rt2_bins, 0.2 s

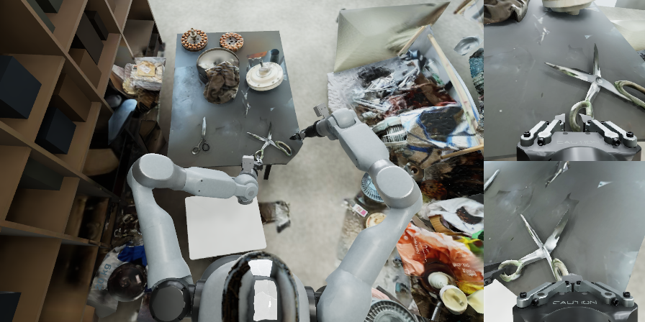R 656 -156 70, 17 49 -85, 57 -76 -32, 0. L 578 1 29, 73 -13 -67, -6 -99 13, 21. Camera 65 36 1211, 38 2 -92, 6 -100 0

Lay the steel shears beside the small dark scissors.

0 128 128 128 128 128 128 255 130 128 126 128 129 130 255
